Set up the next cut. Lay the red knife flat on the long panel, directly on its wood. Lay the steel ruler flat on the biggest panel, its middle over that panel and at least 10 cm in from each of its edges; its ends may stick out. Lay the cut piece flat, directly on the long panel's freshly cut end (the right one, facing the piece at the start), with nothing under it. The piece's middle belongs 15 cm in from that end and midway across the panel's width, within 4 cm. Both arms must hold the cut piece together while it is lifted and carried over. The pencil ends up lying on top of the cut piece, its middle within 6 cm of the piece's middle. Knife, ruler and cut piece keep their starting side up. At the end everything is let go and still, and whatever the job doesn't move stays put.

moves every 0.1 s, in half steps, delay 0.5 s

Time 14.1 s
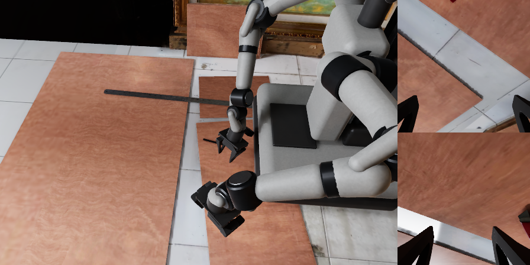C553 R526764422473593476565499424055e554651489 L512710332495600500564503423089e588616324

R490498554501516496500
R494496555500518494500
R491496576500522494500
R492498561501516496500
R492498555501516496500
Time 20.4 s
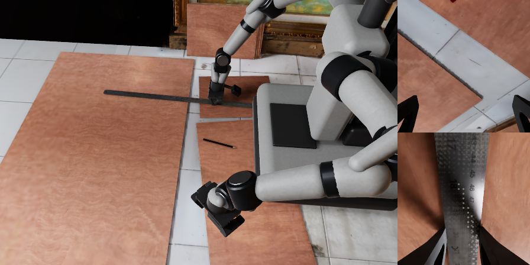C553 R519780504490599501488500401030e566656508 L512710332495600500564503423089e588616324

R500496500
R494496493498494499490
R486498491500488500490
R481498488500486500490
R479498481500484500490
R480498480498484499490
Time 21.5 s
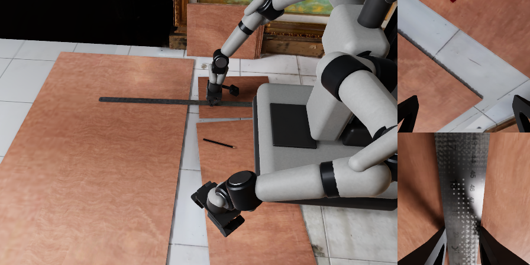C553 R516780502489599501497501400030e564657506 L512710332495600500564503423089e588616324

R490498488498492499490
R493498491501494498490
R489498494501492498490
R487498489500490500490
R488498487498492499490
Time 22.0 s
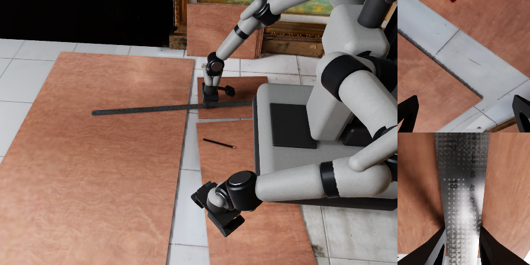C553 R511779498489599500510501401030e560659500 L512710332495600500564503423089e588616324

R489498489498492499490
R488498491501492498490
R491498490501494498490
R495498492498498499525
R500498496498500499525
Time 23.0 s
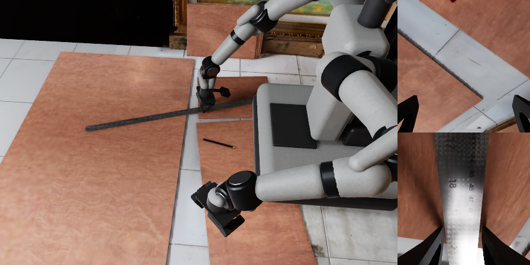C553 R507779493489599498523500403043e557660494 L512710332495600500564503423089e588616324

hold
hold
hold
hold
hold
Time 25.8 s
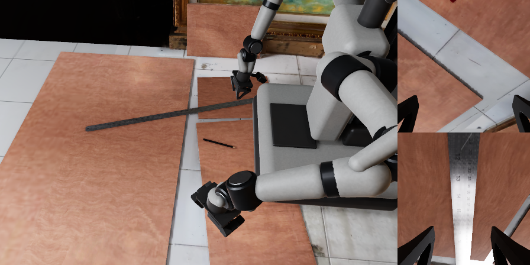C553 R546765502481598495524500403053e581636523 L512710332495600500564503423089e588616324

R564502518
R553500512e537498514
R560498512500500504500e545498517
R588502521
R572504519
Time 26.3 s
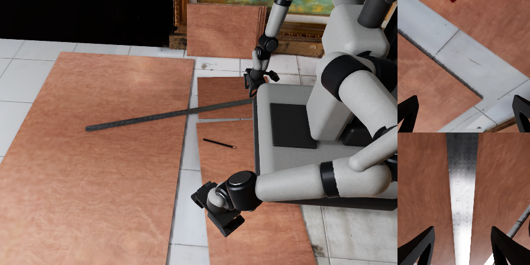C553 R561765506480598495524500403053e588633526 L512710332495600500564503423089e588616324

R558500511498504499500
R558498511
R587500518499502502500
R570502512e533498508
R558500516e531498508
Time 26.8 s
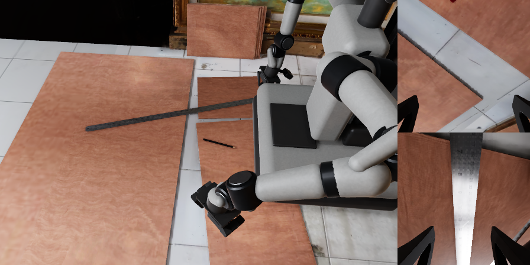C553 R579765511480598496524500403053e597632529 L512710332495600500564503423089e588616324

R563496515
R588498516500504500500
R566500512
R560500516
R563498515499500504500
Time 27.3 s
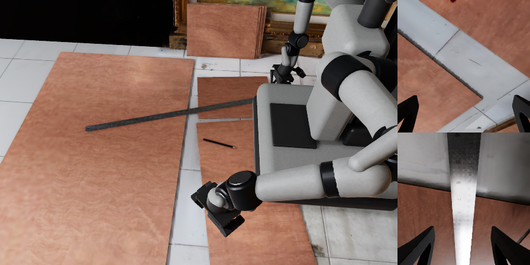C553 R588765514475597495524501403053e602632531 L512710332495600500564503423089e588616324

R585498524
R573498515
R560498512501502498500
R557498513
R572500519502502501500
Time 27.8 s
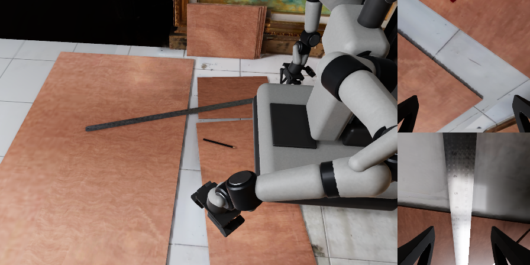C553 R601765515473596493524499403053e605633531 L512710332495600500564503423089e588616324

R562498511
R548508508
R535516505
R527520502
R515518499
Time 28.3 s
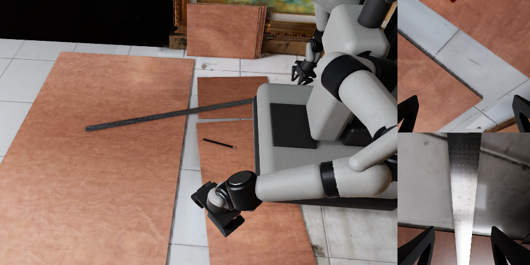C553 R615765519472596493524500403053e607637531 L512710332495600500564503423089e588616324

R512514502501502503500
R514510503
R515510501
R510510502
R507510503
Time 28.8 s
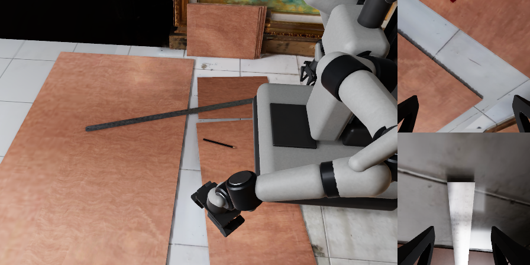C553 R625768521473596492524499403053e608643531 L512710332495600500564503423089e588616324

R507508503
R506504502
hold
hold
hold
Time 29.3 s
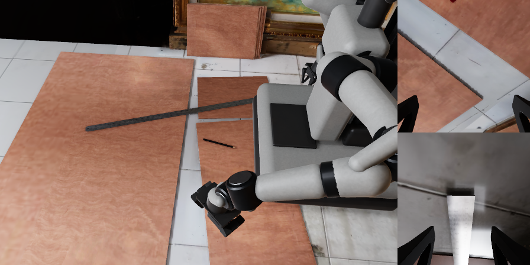C553 R628771521472596492525499403053e608647531 L512710332495600500564503423089e588616324

hold
R491514501
R485528499
R481532495
R492522493
R500516496
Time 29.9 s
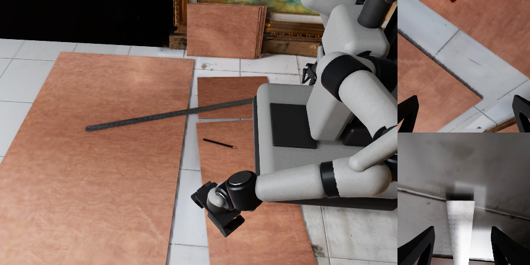C553 R628771521472596493524500403053e608649530 L512710332495600500564503423089e588616324

R498514499
R497514497
R497512497
R499512497
R501510498
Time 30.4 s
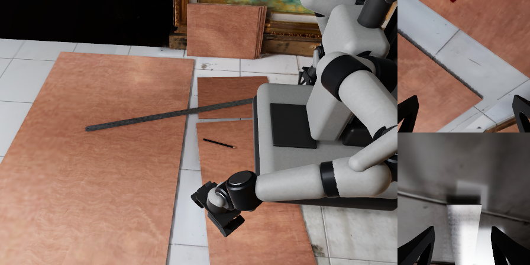C553 R624777522471595494523501403053e608653530 L512710332495600500564503423089e588616324

R499508497
R499508497
R500506500498500499465
R500504500500500500465
R501504498500500500478
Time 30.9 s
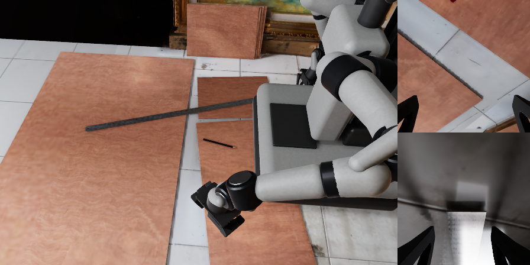C553 R623780521471595494523501403053e607655529 L512710332495600500564503423089e588616324

R498504493500500500489
R498504493500500500489
R498504493500500500489
R500504494
R500504494
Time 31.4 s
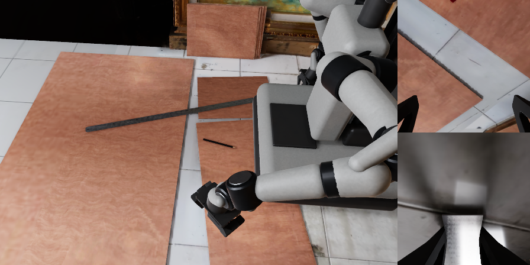C553 R623780522471595493523500403030e607655529 L512710332495600500564503423089e588616324

R498504493
R498504493
R498504493
R498504493
R500504496
R500504496
R498504493
R498504493
R498504493
R498504493
R498504493
R484492492
R470480489
R444482485
R431488489
R426492487
R425494484500500504490
R425496484
R422496481501502503490
R415496476
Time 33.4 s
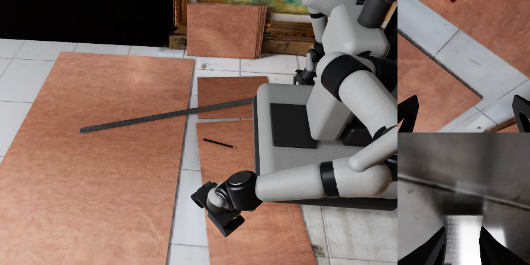C553 R614778519472596493524500403030e605651530 L512710332495600500564503423089e588616324

R416496479500502504490
R418496480
R420496479500500504490
R417496477
R417496477
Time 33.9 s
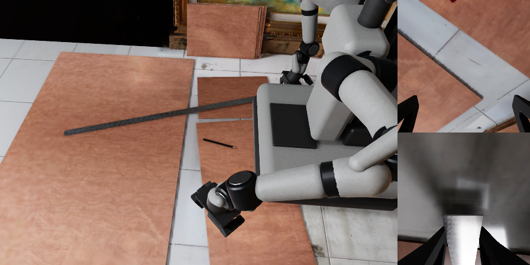C553 R597778515471596495523501403030e600647530 L512710332495600500564503423089e588616324

R417496477500500504490
R417496475
R420496474500500504490
R417494475
R419494476
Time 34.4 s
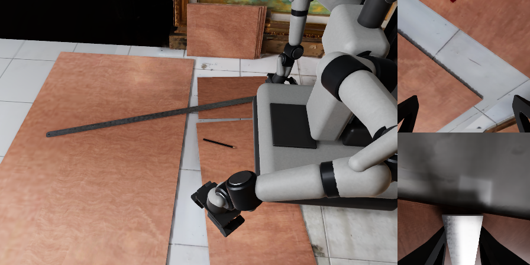C553 R579778512470595496522503403030e596646529 L512710332495600500564503423089e588616324

R418494480500500504490
R420494480
R419496482
R419496482500500504490
R420494480
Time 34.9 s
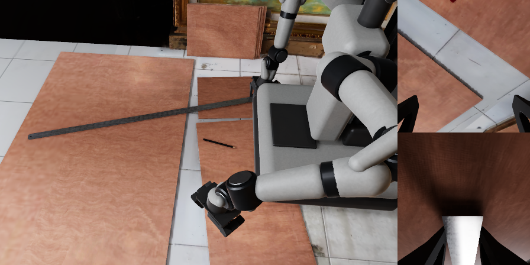C553 R563778507468595497522504403030e590647527 L512710332495600500564503423089e588616324

R422494479500500504490
R418494480
R420494480
R418494480501500503490
R419494478
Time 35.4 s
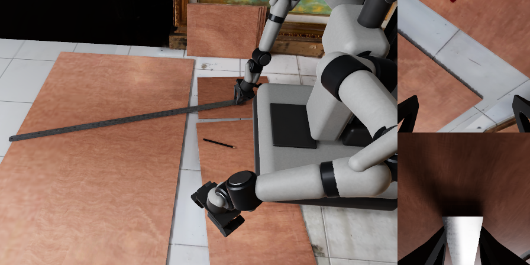C553 R542778502466594498521506402030e583650523 L512710332495600500564503423089e588616324

R422494475500500504490
R422494475e475522476
R421494477
R425496478500498504490
R430498476
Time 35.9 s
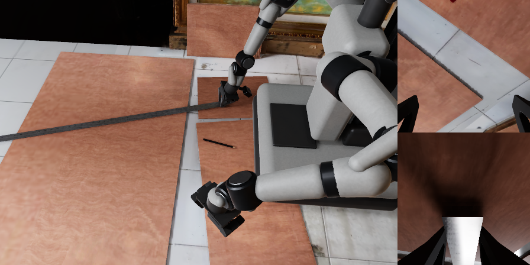C553 R525778499465594500520508402030e576654519 L512710332495600500564503423089e588616324

R427498472
R429496473
R441496476501498503490
R453498478
R462498481
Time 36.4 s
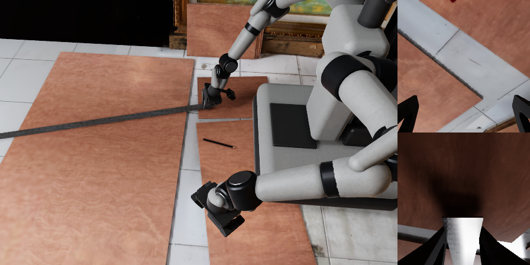C553 R507777495463593502519509402030e569659511 L512710332495600500564503423089e588616324

R470498484
R475496488
R485498490
R486500492
R487502495
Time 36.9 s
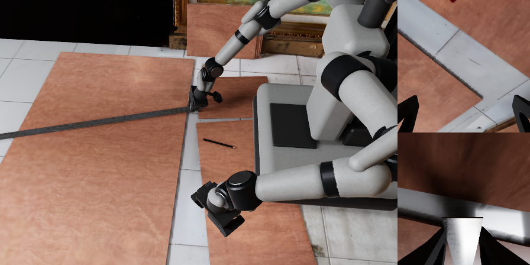C553 R491777491462592502519510402030e561663500 L512710332495600500564503423089e588616324

R488502493
R486502491
R486502491
R488502491
R494500493500500500515
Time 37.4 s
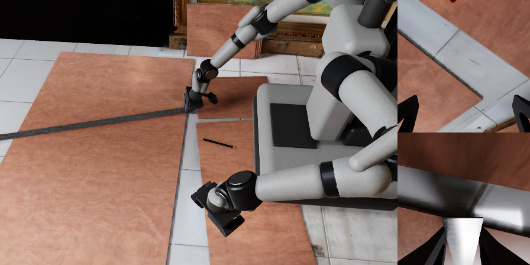C553 R487777490461592502519510402030e558665494 L512710332495600500564503423089e588616324

R498500493500498500515
R501500498500498500511e497496492
hold
hold
R497498497
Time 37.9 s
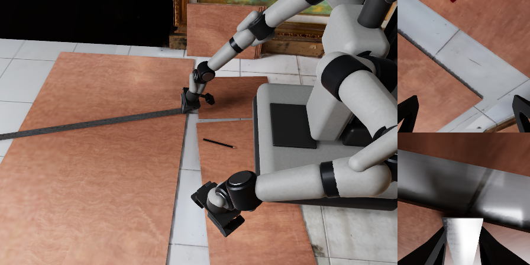C553 R484778489461592502519510402031e556666490 L512710332495600500564503423089e588616324

hold
hold
hold
hold
hold
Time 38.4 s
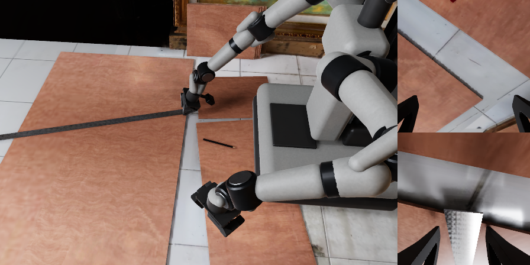C553 R484778489461592502519511402043e556666488 L512710332495600500564503423089e588616324

hold
hold
R502486501
R506472500
R513438494497514492500
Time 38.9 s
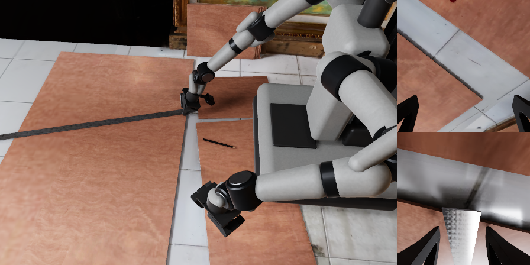C553 R484778489461592502519510402043e556665489 L512710332495600500564503423089e588616324

R522416498496528481500
R532434482498524482491
R540464468500518487491
R562492455497516484495
R544500474498510489500
R536498477499510491500
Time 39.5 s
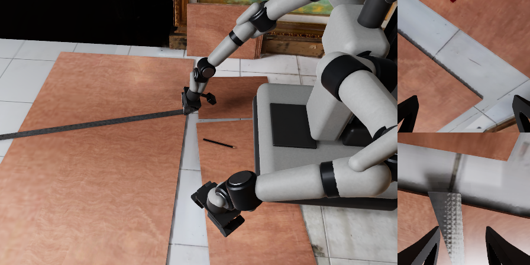C553 R487770484466594501514506401043e557660496 L512710332495600500564503423089e588616324

R545496470500516489500
R557496447496516488500
R536498467497510492500
R536500473499510491500
R547500471500516487500
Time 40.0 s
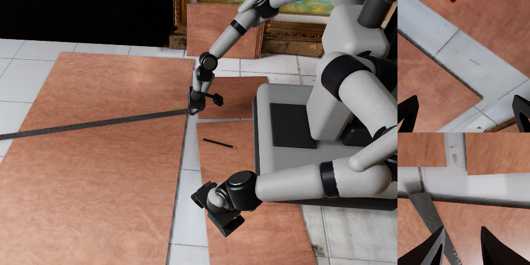C553 R495762475476597503500503400034e559653503 L512710332495600500564503423089e588616324

R560498443495516485500
R542500462497508490500
R539502470499508491500
R545502466500514489500e512518509
R555500450496514488500e512522507
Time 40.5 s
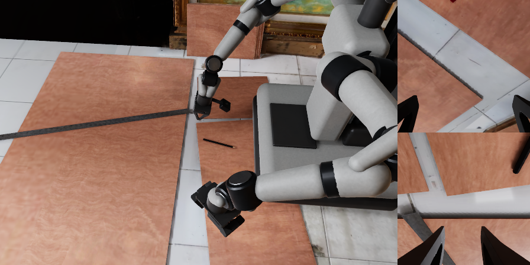C553 R504761465484599504487502401034e561652506 L512710332495600500564503423089e588616324

R545502461495510490500
R528510483499508491500
R521520489500508494500
R523522483498506493500
R521518484498504493500
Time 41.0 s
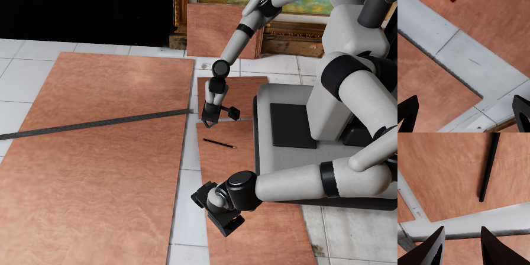C553 R515760452493600502478500403034e562654506 L512710332495600500564503423089e588616324

R515514489500504496500
R512514492500504496500
R514512490
R514512492500504496500
R512510492
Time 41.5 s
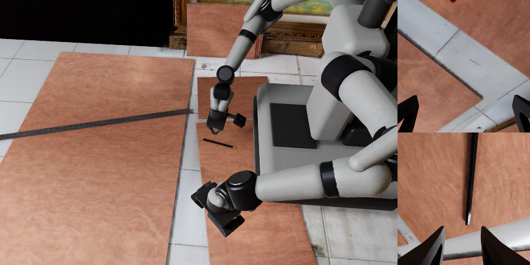C553 R519763448496600501473500404034e563658506 L512710332495600500564503423089e588616324

R512510492
R508506495
R507504498
R504502501
R504502501
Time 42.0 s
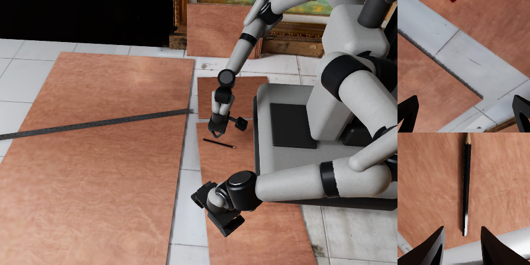C553 R521765446498600500470500404034e563660504 L512710332495600500564503423089e588616324

R504502500
hold
hold
hold
hold
